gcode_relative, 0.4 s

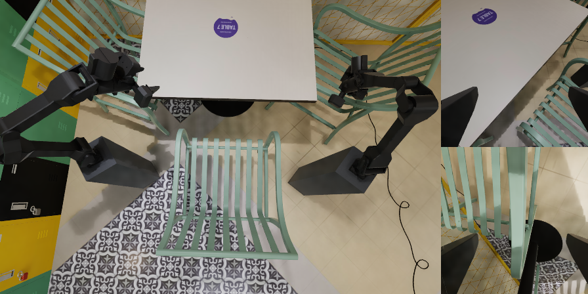R 384 -509 -63, 31 5 -95, -85 46 -25, 86. L 237 270 257, 48 -56 -68, -74 -67 4, 86. Camera -142 11 1004, 21 1 -98, 4 -100 0

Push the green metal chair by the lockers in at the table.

T2 G91 G1 X102.8 Y62.2 Z-90.7 A0.1 B13.4 C24.2 S86.0
